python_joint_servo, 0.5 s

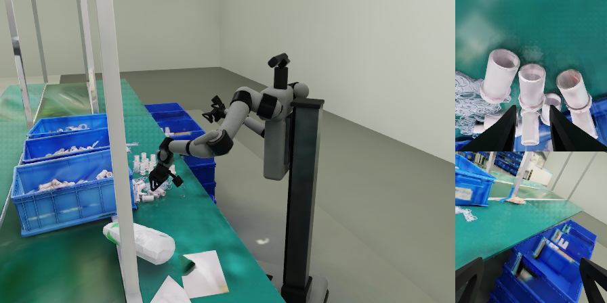R joints 20 21 20 -136 -3 26 -3, 561 -367 251, 97 -25 -1, -22 -88 42, 90. L joints -17 62 -25 -107 -86 -46 -40, 518 301 49, 41 6 -91, -12 99 1, 30. Torso joints 646. Base. Camera -439 1703 833, 37 -87 -34, -92 -39 0
right.servo_j([0.342, 0.371, 0.348, -2.366, -0.060, 0.450, -0.045])
right.gripper.move(0.090)
left.servo_j([-0.301, 1.075, -0.430, -1.868, -1.505, -0.802, -0.700])
left.gripper.move(0.030)
torso.move(0.646)
base.move(0.000, 0.000, 0.000)

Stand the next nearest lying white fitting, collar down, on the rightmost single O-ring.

right.gripper.move(0.089)
left.servo_j([-0.281, 1.066, -0.435, -1.859, -1.536, -0.802, -0.682])
